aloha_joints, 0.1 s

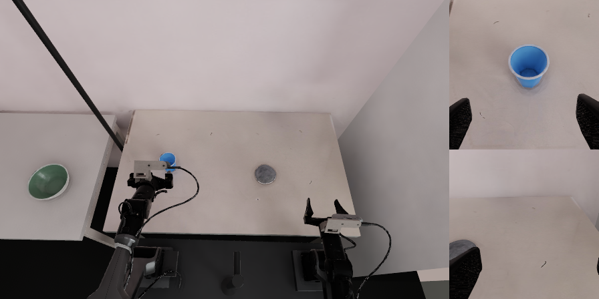R joints -2 0 2 -4 13 1, 181 -303 149, 98 -5 -19, -4 -100 2, 94. L joints -1 50 -29 1 25 -3, 267 289 177, 73 1 -68, 0 -100 -1, 94. Camera -92 43 1000, 49 0 -87, 1 -100 1
[-0.023, 0.878, -0.512, 0.009, 0.432, -0.044, 1.00, -0.038, -0.003, 0.040, -0.065, 0.227, 0.015, 1.00]

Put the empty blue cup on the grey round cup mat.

[-0.023, 1.100, -0.681, -0.008, 0.485, -0.046, 1.00, -0.038, -0.003, 0.040, -0.065, 0.227, 0.015, 1.00]
